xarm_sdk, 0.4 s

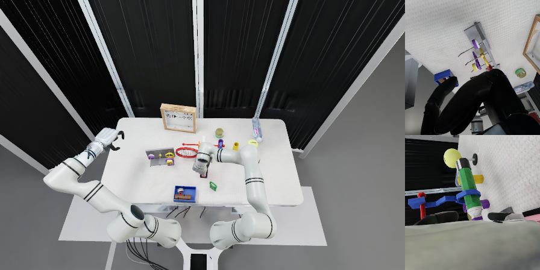R 420 -55 122, 63 -69 -36, -26 26 -93, 44, tips -18 92 116, -33 129 136, -29 87 77, -41 86 60, -60 81 54. L 428 417 282, 7 -51 -86, 93 -26 24, 45, tips 19 90 118, 42 126 140, 36 84 80, 49 85 63, 64 81 53. Camera -173 -37 1255, 56 2 -83, 3 -100 -1
right.set_servo_cartesian([419.9, -55.2, 121.9, -111.3, -0.9, -137.1])
right.set_gripper_position(363)
right.move_thumb(-18.3, 92.1, 115.9)
right.move_index(-32.8, 129.4, 135.8)
right.move_middle(-28.6, 87.0, 77.4)
right.move_ring(-40.8, 85.8, 59.8)
right.move_little(-59.9, 81.0, 54.4)
left.set_servo_cartesian([427.9, 416.6, 281.8, 164.5, 27.2, 67.0])
left.set_gripper_position(376)
left.move_thumb(18.8, 90.0, 118.0)
left.move_index(42.4, 126.3, 140.4)
left.move_middle(35.6, 84.3, 80.5)
left.move_ring(48.5, 85.4, 63.3)
left.move_little(64.2, 81.0, 53.3)

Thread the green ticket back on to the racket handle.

right.set_servo_cartesian([407.5, -56.5, 140.4, -117.5, 3.9, -152.1])
right.set_gripper_position(425)
right.move_thumb(-18.0, 92.7, 115.1)
right.move_index(-32.8, 129.3, 135.8)
left.set_servo_cartesian([427.8, 416.6, 281.8, 164.6, 27.3, 67.1])
left.set_gripper_position(417)
left.move_thumb(18.7, 90.2, 117.7)
left.move_index(42.4, 125.6, 140.3)
left.move_little(64.1, 81.0, 53.2)
